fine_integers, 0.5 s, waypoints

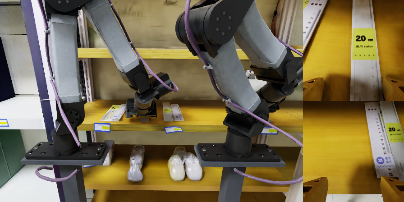R 186 -341 63, 79 0 -62, 0 -100 0, 55. L 239 49 17, 76 14 -63, 14 -99 -5, 61. Camera -414 -8 282, 95 2 -31, 2 -100 0
18565,-34054,6306,28263,-81,13712,5514,23918,4921,1651,-27474,-1648,-12922,6100

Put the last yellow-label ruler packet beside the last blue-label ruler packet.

18571,-34089,6329,28289,-94,13675,5614,24898,3796,379,-27811,-1671,-13579,6250
